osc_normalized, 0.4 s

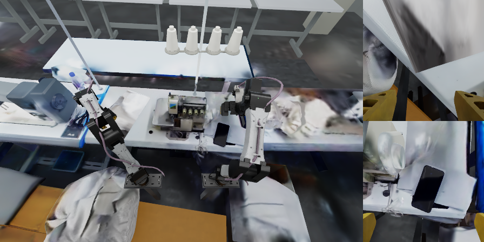R 272 -259 310, 48 1 -88, 1 -100 0, 94. L 304 437 144, 3 -10 -99, 76 -64 9, 54. Camera -190 21 929, 54 -2 -84, -1 -100 2

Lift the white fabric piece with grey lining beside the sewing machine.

[0.000, 0.000, 0.000, 0.000, 0.000, 0.000, -1.00, 0.022, 0.177, -0.199, -0.073, 0.117, 0.208, -0.03]
